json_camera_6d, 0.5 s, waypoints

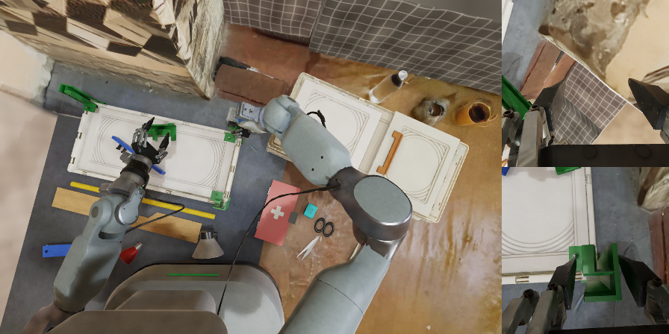R -59 -145 991, -47 -4 88, 22 -97 8, 47. L -276 -121 851, 20 -80 57, -43 -59 -68, 68. Camera 1137, -2 -9 -100
{"right": {"position": [-0.059, -0.145, 0.991], "rotation": [-0.856, -0.225, -0.465, 0.215, -0.974, 0.076], "gripper": 0.047}, "left": {"position": [-0.276, -0.121, 0.851], "rotation": [-0.878, 0.109, 0.466, -0.433, -0.592, -0.679], "gripper": 0.068}}

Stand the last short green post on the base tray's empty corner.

{"right": {"position": [-0.054, -0.142, 0.981], "rotation": [-0.855, -0.225, -0.468, 0.212, -0.974, 0.081], "gripper": 0.053}, "left": {"position": [-0.275, -0.120, 0.850], "rotation": [-0.876, 0.109, 0.469, -0.436, -0.591, -0.678], "gripper": 0.068}}
